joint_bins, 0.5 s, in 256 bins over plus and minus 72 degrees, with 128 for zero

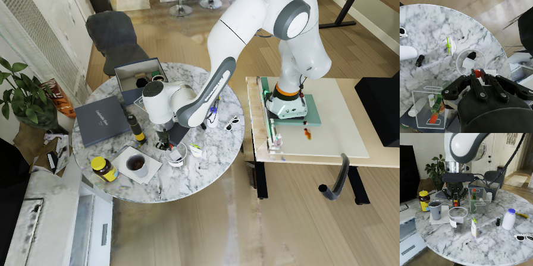R joints 27 30 3 -102 2 133 56, 557 344 188, -5 5 -100, 46 89 2, 23. Camera 397 767 967, 3 -54 -84, -100 -6 0

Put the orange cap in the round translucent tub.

131 130 127 127 128 131 129 0
